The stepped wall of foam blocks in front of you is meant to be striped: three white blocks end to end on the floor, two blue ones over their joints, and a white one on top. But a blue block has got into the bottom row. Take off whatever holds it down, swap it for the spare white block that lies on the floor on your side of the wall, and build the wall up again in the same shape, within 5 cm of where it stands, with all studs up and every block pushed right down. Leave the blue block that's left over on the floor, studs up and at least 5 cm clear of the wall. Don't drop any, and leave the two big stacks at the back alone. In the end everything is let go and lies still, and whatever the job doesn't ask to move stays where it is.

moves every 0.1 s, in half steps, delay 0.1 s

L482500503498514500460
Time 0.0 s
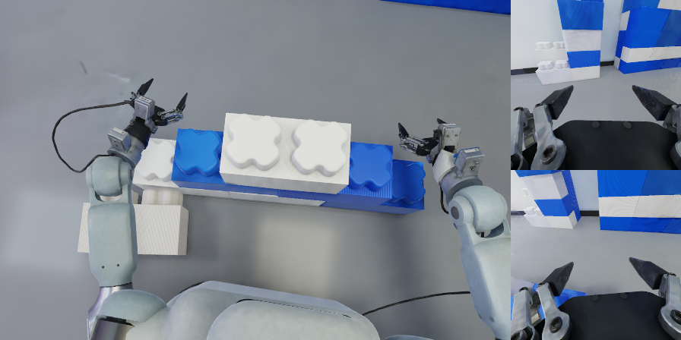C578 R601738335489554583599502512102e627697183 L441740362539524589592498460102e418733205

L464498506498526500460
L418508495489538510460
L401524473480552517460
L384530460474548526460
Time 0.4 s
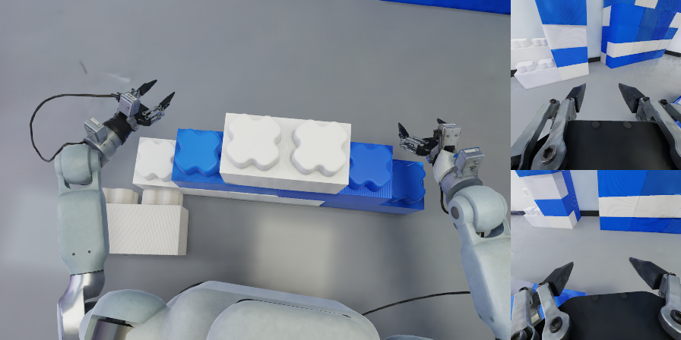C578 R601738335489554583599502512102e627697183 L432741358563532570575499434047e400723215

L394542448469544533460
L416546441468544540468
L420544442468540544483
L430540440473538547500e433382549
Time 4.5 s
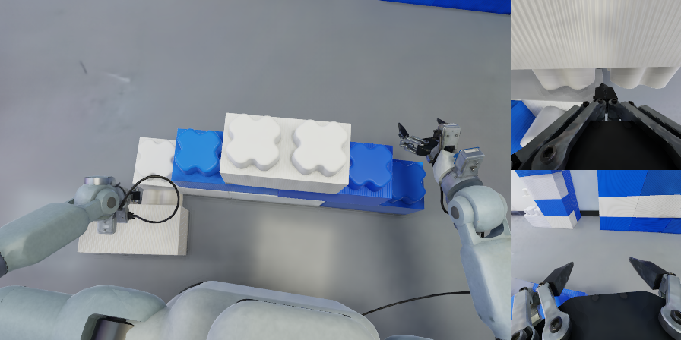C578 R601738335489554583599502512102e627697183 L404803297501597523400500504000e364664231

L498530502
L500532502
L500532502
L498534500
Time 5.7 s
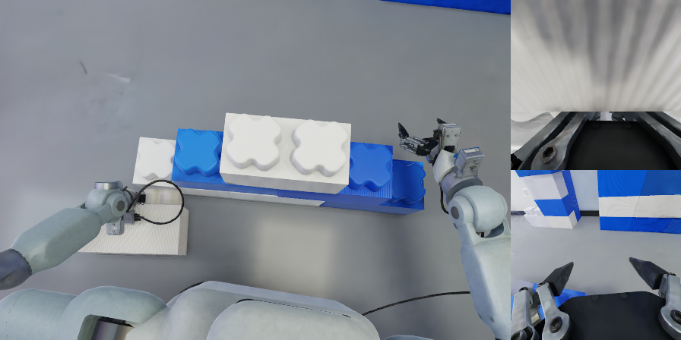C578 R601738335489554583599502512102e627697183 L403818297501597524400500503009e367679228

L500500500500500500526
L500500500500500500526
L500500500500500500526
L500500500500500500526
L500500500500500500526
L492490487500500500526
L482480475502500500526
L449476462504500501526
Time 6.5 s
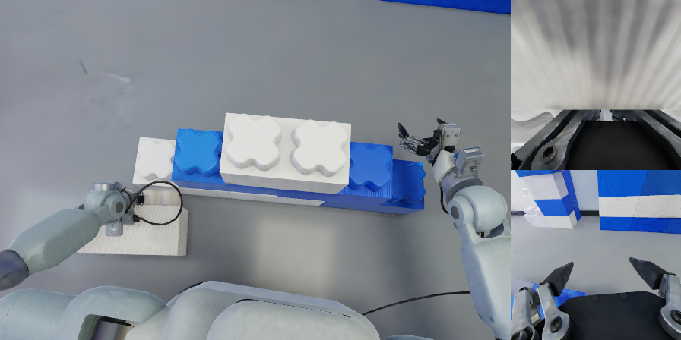C578 R601738335489554583599502512102e627697183 L402817296501597524400500503010e366675228

L424476455506502501525
L403480465506502501524
L399482476506500501524
L391480489509500503523
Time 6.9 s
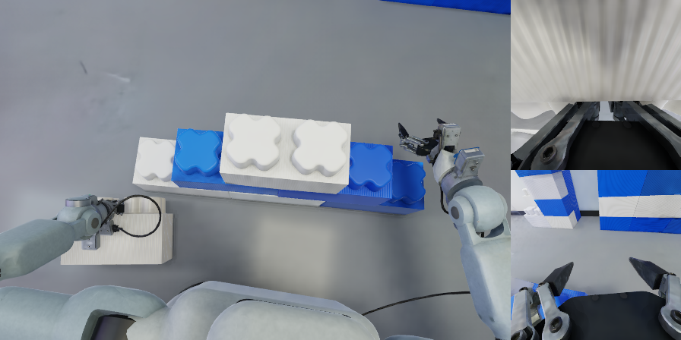C578 R601738335489554583599502512102e627697183 L387811290502595530400501503013e364659231

L391480491509500503523
L392480507511500502522
L394478521512500502522
L399474540517500503522
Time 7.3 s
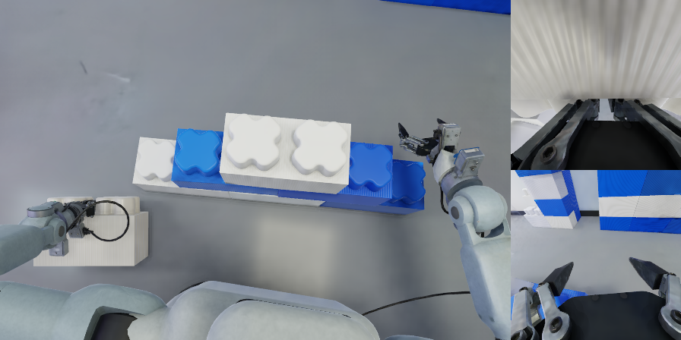C578 R601738335489554583599502512102e627697183 L367807291503592538400501503014e364651235

L405472554517500503522
L418470568519500503522
L426466581523498502521
L446462594526500500521
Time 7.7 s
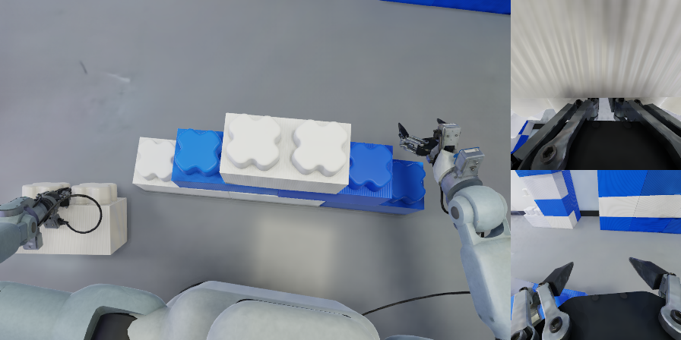C578 R601738335489554583599502512102e627697183 L351802302502587549400500504014e364652235

L459460600528500500521
L478456605535498501521
L493454606538498500521
L501454593542500499521
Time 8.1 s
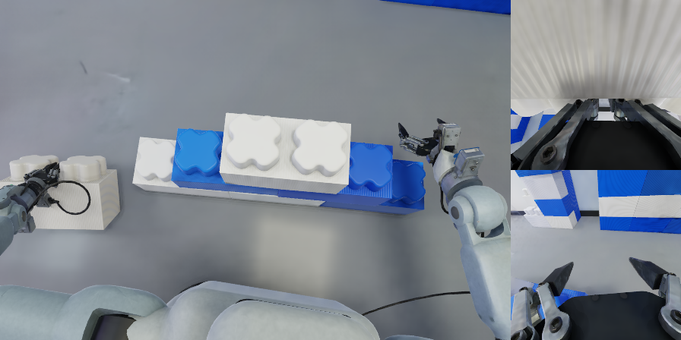C578 R601738335489554583599502512102e627697183 L344795321502574567400499503014e364659232

L497452585548500498521
L496462549544500499521
L494468523540498500521
L493478497536498498521e513568455
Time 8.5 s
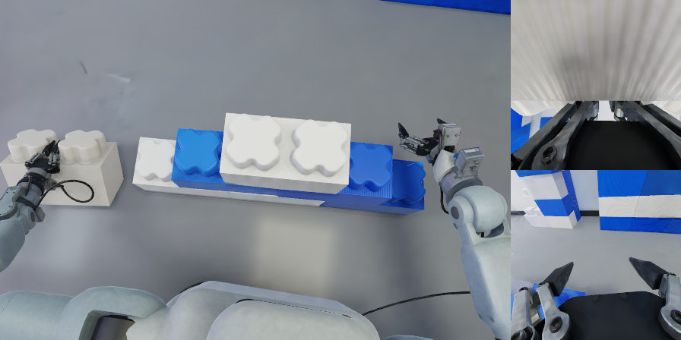C578 R601738335489554583599502512102e627697183 L345786335503549587400499504014e365672226

L493484483532498499521e518572447
L485488470528498500521
L486490466526498500521
L486494464522496500521
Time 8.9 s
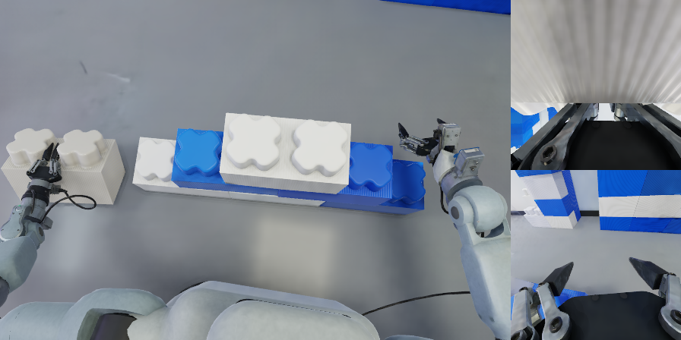C578 R601738335489554583599502512102e627697183 L346783331504528596400500505015e369686216

L482494462520494499521
L483494470516496499521
L484496474514496500521
L486496488508496501521
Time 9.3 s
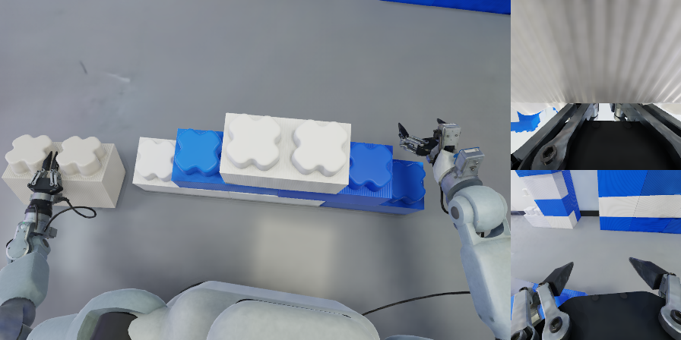C578 R601738335489554583599502512102e627697183 L346783325504515599400499504015e379702204

L485498496502496500521
L490498500500498500521
L494500499500500500521
L494500501500500500521
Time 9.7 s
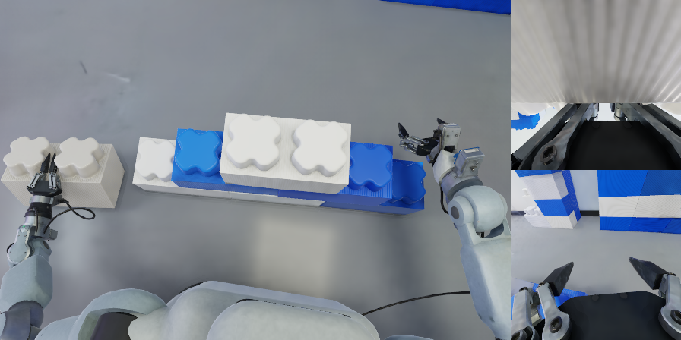C578 R601738335489554583599502512102e627697183 L345783324503513599400499503015e382705202

L494498501500498500521
L498498500500498500521
L500500500500500500521
L500500500500502500521
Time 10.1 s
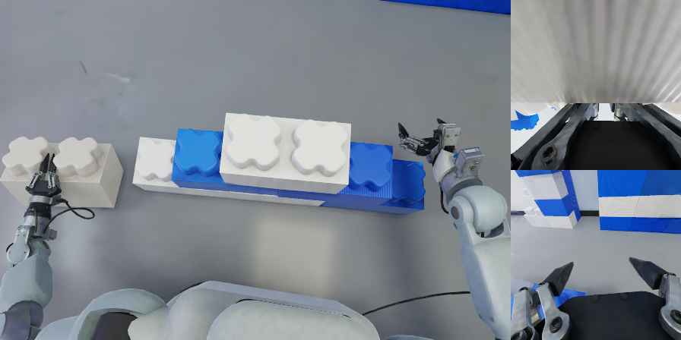C578 R601738335489554583599502512102e627697183 L344783324502513599400499503015e382705202

L500500500500500500521
L500500500500500500521
L502500500500500500485
L502500500500500500485
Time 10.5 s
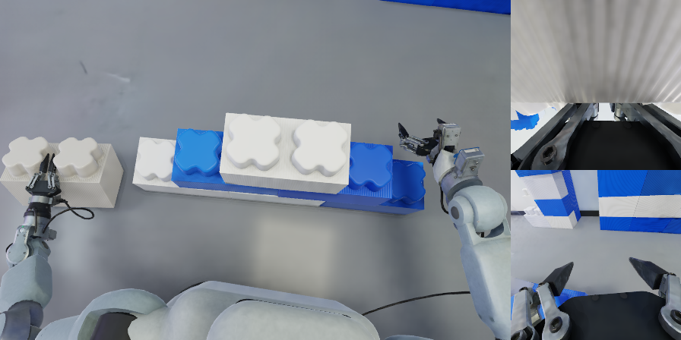C578 R601738335489554583599502512102e627697183 L344783324503513599400499503013e382706202

L502500500500500500490
hold
hold
hold
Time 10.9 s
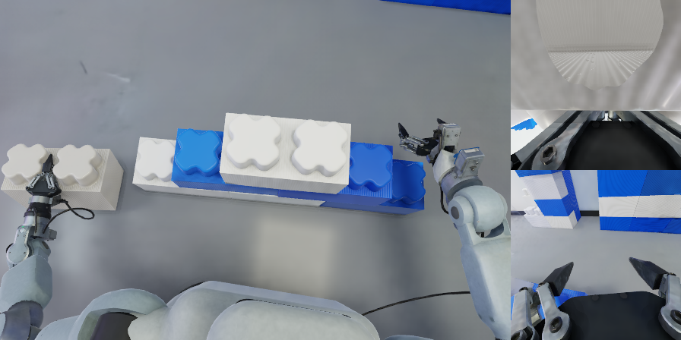C578 R601738335489554583599502512102e627697183 L344783324503513599400499503000e382705202

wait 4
L500476500
L500452500
L500430502
L504420501e490460449
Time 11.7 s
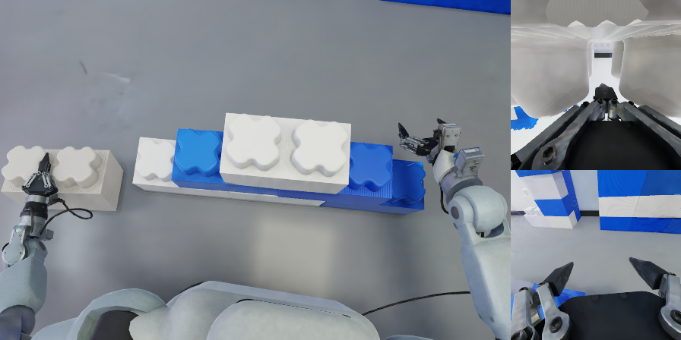C578 R601738335489554583599502512102e627697183 L344776323502513599400499502000e379700199

L504422501498502500500e497466446
L492420501498498500500
L478444514480500501540
L465468520462502500540e460410504
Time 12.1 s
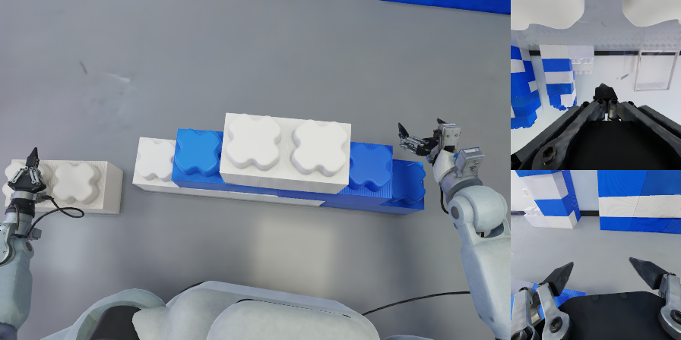C578 R601738335489554583599502512102e627697183 L342763324502519598400499502004e375689191

L459480523448502502540e455396525
L454490517440502504540
L462496514438504504540
L459502509438502504540
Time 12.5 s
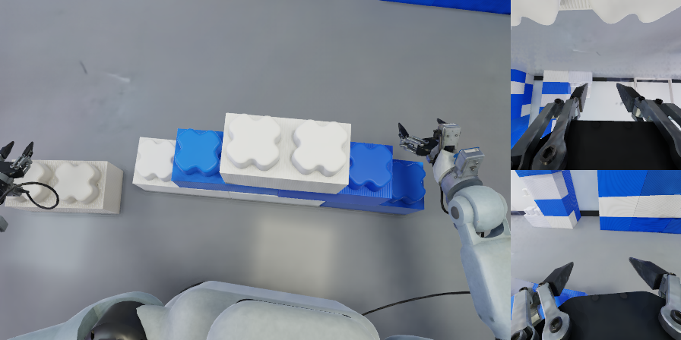C578 R601738335489554583599502512102e627697183 L334762327502557582400500503060e367669198

L461510496438500502534
L460512490438500504520
L466516477436500504509
L473516470436498504500
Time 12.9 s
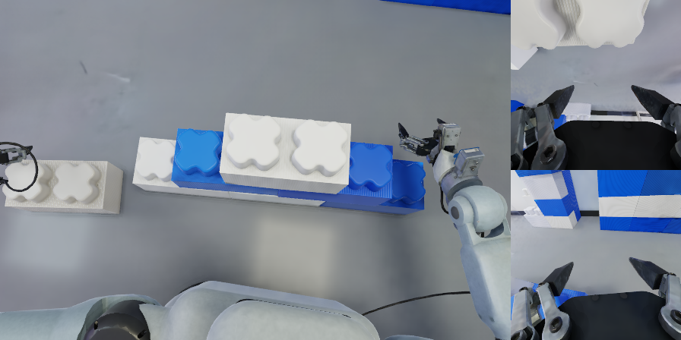C578 R601738335489554583599502512102e627697183 L328766324502589546400500504100e363657218

L481520458442498503500
L486522452446498503500
L489534429460498504500
L491538420476498504500
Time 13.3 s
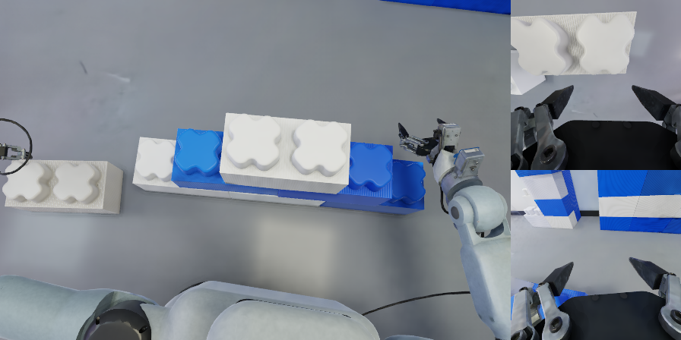C578 R601738335489554583599502512102e627697183 L326770315501600507400501504101e365653239

L492538426488498500500
L492528453
L494514477
L498506490
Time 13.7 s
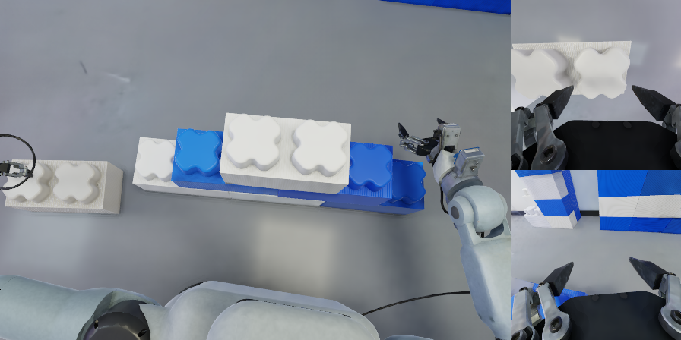C578 R601738335489554583599502512102e627697183 L325777303500600499400500504101e365652239

hold
hold
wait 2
L500520500
L500538500
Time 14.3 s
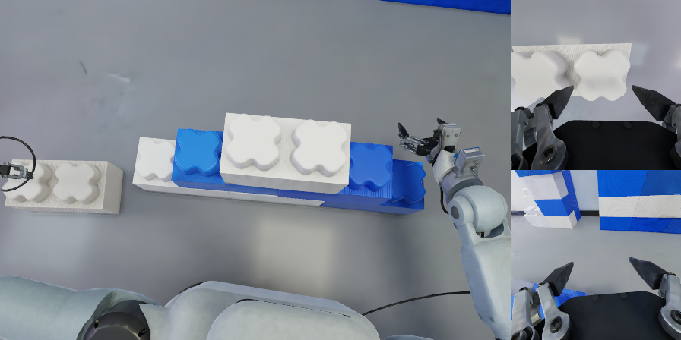C578 R601738335489554583599502512102e627697183 L325778303501600500400501504101e365653240

L494544491
L492540487
L492534489
L493528493
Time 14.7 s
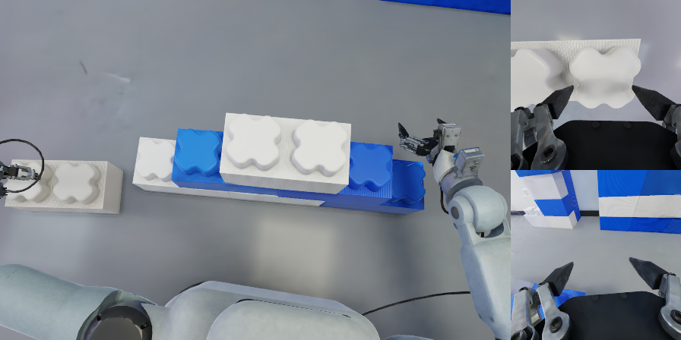C578 R601738335489554583599502512102e627697183 L325786303501600500400501504101e367653247

L493526495
L495526495
L497528496e517504540
L497532496e521506545
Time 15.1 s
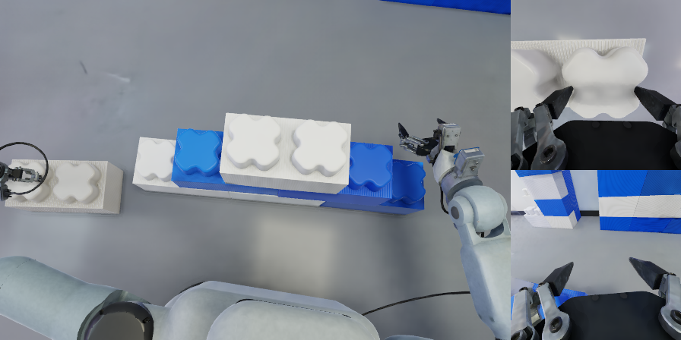C578 R601738335489554583599502512102e627697183 L325792303501600500400501503101e369656252

L493514493499502504474
L494500491498500502474
L499496496498498500480e503494506
L499500496498500500485e504496510
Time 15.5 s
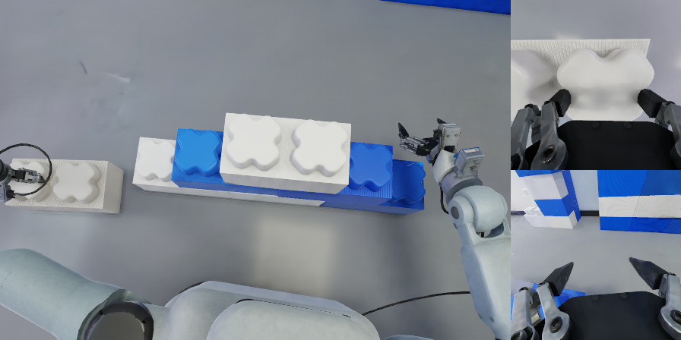C578 R601738335489554583599502512102e627697183 L325794303500600500400500503092e371656257

L497500496500500500485
L497500496500500500485
hold
hold
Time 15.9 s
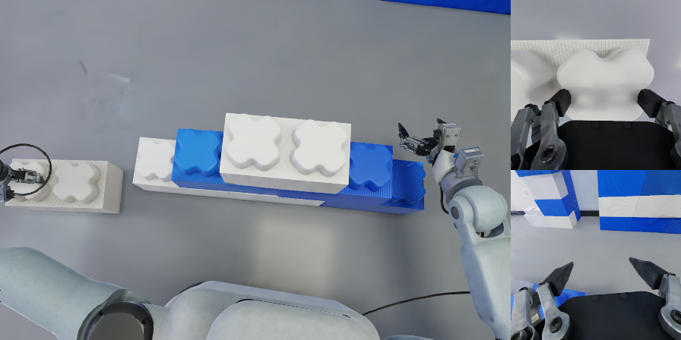C578 R601738335489554583599502512102e627697183 L325794303500600500400500503091e371655257

hold
L502474498500498500490
L502448498500496500490
L515438504504474497490
L531438505506458497490
L545452501506446497490
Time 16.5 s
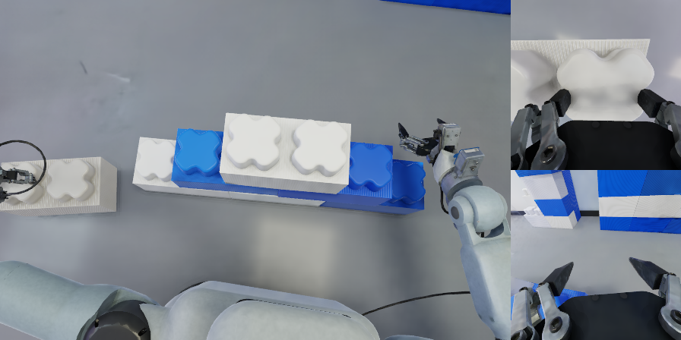C578 R601738335489554583599502512102e627697183 L324785299498600497401498490091e368650248

L554464497506436497490
L547466474498428500490e518410521
L544470457496422501490e522412521
L555478453496418501490e526416520
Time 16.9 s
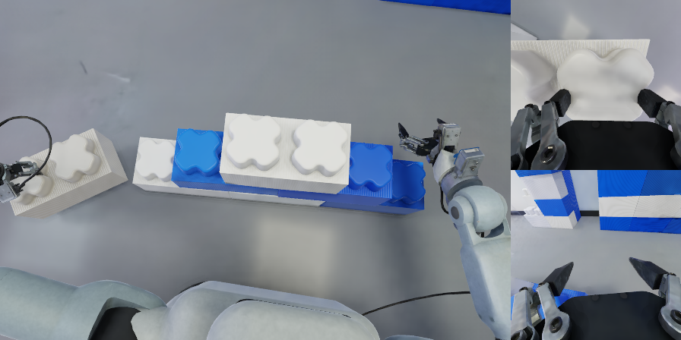C578 R601738335489554583599502512102e627697183 L333779300501600501413501451091e368639245

L563480451496418501490e527422518
L573484450496420501490e527428514
L577486451496426499490
L578490457496436499490
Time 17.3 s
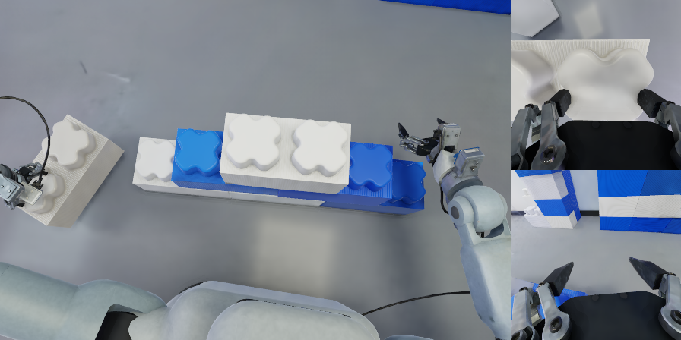C578 R601738335489554583599502512102e627697183 L345775293500600501453501411091e373625249

L576490466498436500490
L580490469500436498490
L582490467500436498490
L581490465500436498490
